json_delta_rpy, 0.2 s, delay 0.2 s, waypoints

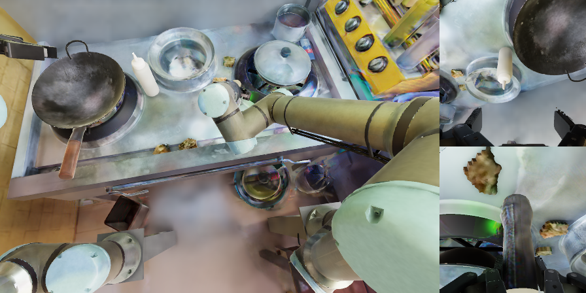R 531 -108 153, 63 -32 -71, 46 89 0, 41. L 498 380 427, 60 -30 -74, 45 89 0, 88. Camera 74 12 774, 35 -5 -94, -13 -99 0

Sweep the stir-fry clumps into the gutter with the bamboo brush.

{"right": {"position": {"x": 0.4, "y": 0.5, "z": -24.0}, "rotation": {"roll": 0.0, "pitch": 0.2, "yaw": 0.1}, "grip": 0.01}, "left": {"position": {"x": 0.0, "y": 0.1, "z": 0.1}, "rotation": {"roll": 0.1, "pitch": 0.3, "yaw": 0.4}}}
